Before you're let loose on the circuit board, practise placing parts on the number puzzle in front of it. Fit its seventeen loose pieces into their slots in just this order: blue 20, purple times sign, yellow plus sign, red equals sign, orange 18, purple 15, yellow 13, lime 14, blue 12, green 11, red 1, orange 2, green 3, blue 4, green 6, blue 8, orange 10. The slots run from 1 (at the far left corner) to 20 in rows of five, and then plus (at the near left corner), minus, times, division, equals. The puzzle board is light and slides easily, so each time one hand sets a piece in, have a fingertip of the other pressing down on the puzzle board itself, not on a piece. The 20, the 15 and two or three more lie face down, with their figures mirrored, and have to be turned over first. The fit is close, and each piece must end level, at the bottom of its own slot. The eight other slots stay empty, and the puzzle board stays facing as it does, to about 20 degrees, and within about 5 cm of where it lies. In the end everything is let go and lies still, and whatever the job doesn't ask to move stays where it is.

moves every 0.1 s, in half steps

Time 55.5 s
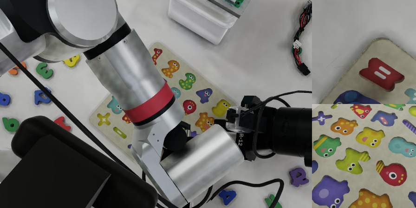C580 R532699272419557514517500599000e570623215 L513700257497599511400496503043e475607291

L509500506506506499490e507496493
hold
hold
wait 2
R500502500
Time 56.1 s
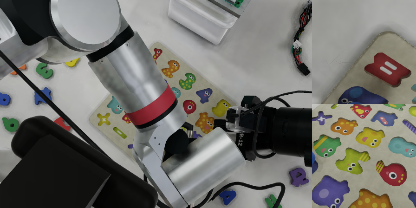C580 R532699272419557514517500599000e570623215 L513700257497599513400497505043e476607290

R500506500
R500504500
R500504500
R500504500
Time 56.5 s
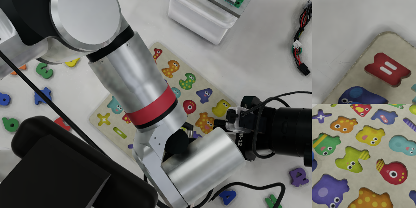C580 R532700272419557514517500599000e569623215 L513700257497599513400497505043e476607290

R500504500
R500504500
R500506500
R500504500
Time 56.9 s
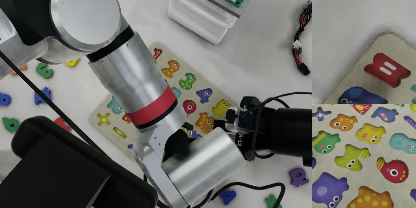C580 R532701272419557514517500599000e568624216 L513700257497599513400497505043e476607290

R500504500
R500506500
R498506501
R500504500
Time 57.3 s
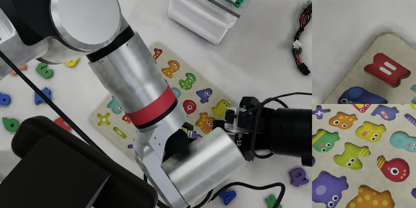C580 R532702272419557514517500599000e568624217 L513700257497599513400497505043e476607290

R502504499
R504506500
R504506500
R503504498
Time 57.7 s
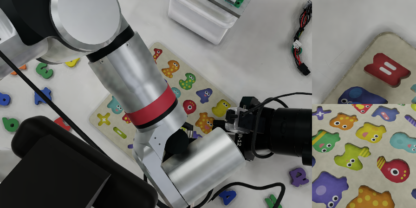C580 R532702272418556514516500599000e567625217 L513700257497599513400497505043e476607290

R503504498
R503504498
R503504498
R502504499
R502504499
R503504498
R503504498
R503504498 L498502501
R503504498 L498506501
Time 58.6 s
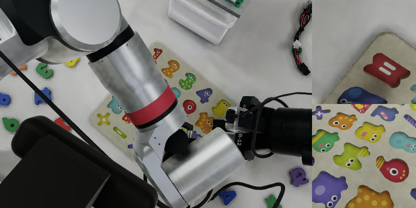C580 R532702272419556514517500599000e567625217 L513700257497599513400496505043e476607290

R503504498 L500506500
R503504498 L500506500
R503504498 L499508498
R503504498 L500508500
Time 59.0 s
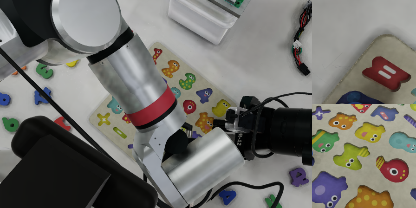C580 R532702272419556514517500599000e567625217 L513702257497599513400496505043e476608289

R503504498 L500506500
R503504498 L500506500
R503504498 L500506500e492514498
R503504498 L503506501e492516498
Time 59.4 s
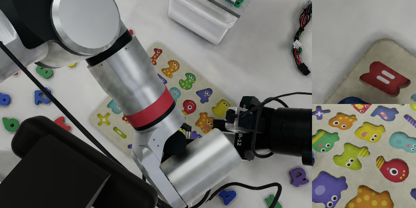C580 R532702272419556514517500599000e567625217 L512703257497599513400496505043e475609289

R503504498 L503506501
R503504498 L504504500
R503504498 L505502497
R503504498 L504500495
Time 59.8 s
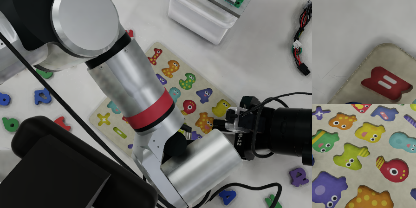C580 R532702272419556514517500599000e567625217 L513703257496599513400496505043e475610289

R503504498 L504500495
R503504498 L503500498497500499490
R503504498 L503500498494500499490
R503504498 L502500499492498498490
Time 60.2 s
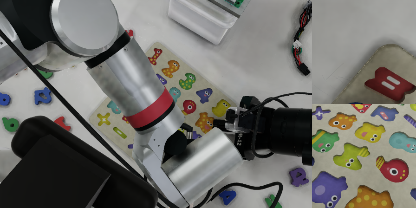C580 R532702272419556514517500599000e567625217 L513703256497599511400497505043e474610289

R503504498 L500502500492498498490
R503504498 L500502500492500498490
R503504498 L500500500492500498490
R503504498 L500500500490500499490
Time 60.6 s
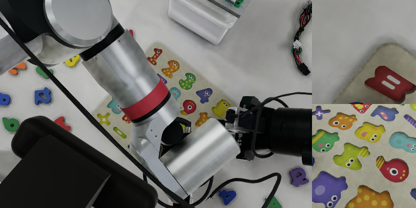C580 R532702272419556514517500599000e567625217 L513704256498600506400498506043e472611291

R503504498 L500500500490500499490
R503504498 L500502500492498498490
R503504498 L500502500492498498490e480512513
R503504498 L500500500494500499490e484512508
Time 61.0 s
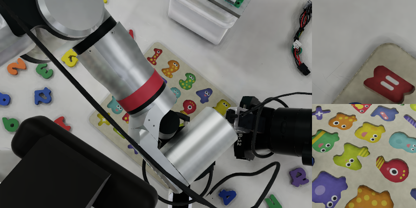C580 R532702272419556514517500599000e567625217 L513704256499600500400499505043e470612293

R503504498 L499502503
R503504498
R503504498
R503504498
R503504498
R503504498
R503504498
R503504498
R503504498
R503504498
R503504498
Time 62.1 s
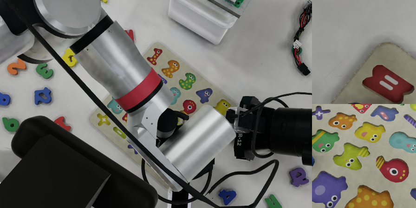C580 R532702272419556514517500599000e567625217 L513704256499600500400499505043e469612293

R503504498 L500502500500500500514
R503504498 L500502500500500500506
R503504498
R502504499 L500500500
